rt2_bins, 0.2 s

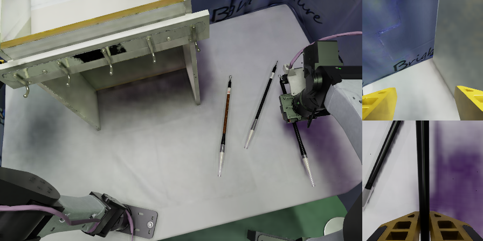R 349 -174 67, 15 6 -99, 33 -94 -1, 8. L 262 509 292, 83 2 -56, 2 -100 -1, 56. Camera 60 -6 719, 31 17 -93, 20 -97 -11

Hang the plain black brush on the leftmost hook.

0 127 138 141 142 116 133 255 106 117 124 123 122 133 148
